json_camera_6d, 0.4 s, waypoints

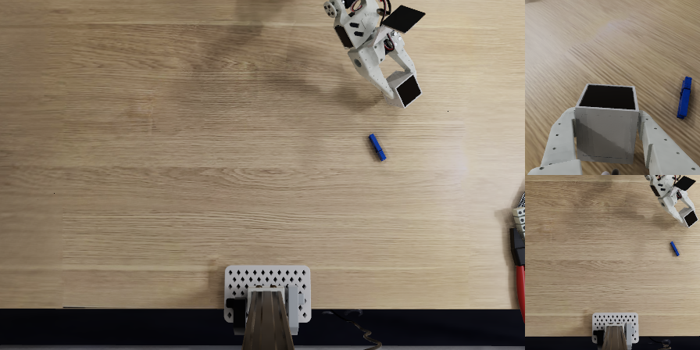R 207 -138 620, 55 73 41, -77 63 -9, 37. Camera 648, -1 -18 -98
{"arm": {"position": [0.207, -0.138, 0.620], "rotation": [0.324, 0.271, -0.906, -0.772, 0.630, -0.088], "gripper": 0.037}}

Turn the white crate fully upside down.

{"arm": {"position": [0.207, -0.136, 0.630], "rotation": [0.165, 0.051, -0.985, -0.766, 0.636, -0.096], "gripper": 0.025}}
